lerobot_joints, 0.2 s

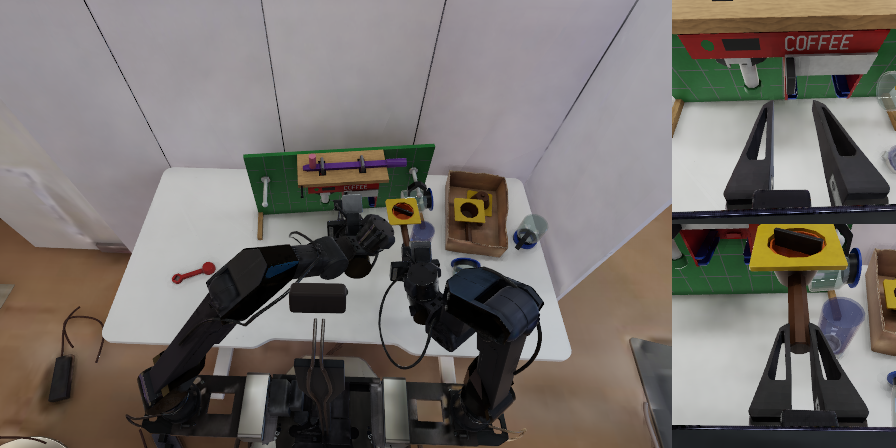R joints 38 105 -7 -81 -31 10, 322 -189 181, 96 9 -25, 9 -100 0, 16. L joints -59 133 -100 5 60 -34, 392 -45 223, 94 10 -34, 10 -99 0, 31. Camera -170 -31 992, 57 2 -82, 3 -100 0
{"right_j1.pos": 38.1, "right_j2.pos": 104.7, "right_j3.pos": -6.7, "right_j4.pos": -80.7, "right_j5.pos": -31.0, "right_j6.pos": 10.0, "right_grip.pos": 16, "left_j1.pos": -59.1, "left_j2.pos": 132.6, "left_j3.pos": -100.2, "left_j4.pos": 4.8, "left_j5.pos": 59.8, "left_j6.pos": -33.8, "left_grip.pos": 32}

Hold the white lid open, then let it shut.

{"right_j1.pos": 38.1, "right_j2.pos": 104.7, "right_j3.pos": -6.7, "right_j4.pos": -80.7, "right_j5.pos": -31.0, "right_j6.pos": 9.9, "right_grip.pos": 0, "left_j1.pos": -58.0, "left_j2.pos": 133.6, "left_j3.pos": -101.2, "left_j4.pos": 3.9, "left_j5.pos": 58.9, "left_j6.pos": -32.6, "left_grip.pos": 31}
